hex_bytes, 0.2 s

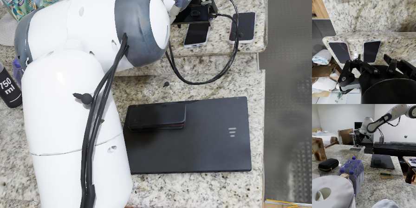R -29 618 933, 8 93 35, -97 0 23, 87. Camera 789, -17 69 70, 97 24 0

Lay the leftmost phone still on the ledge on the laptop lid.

8018017FB8008087FE001
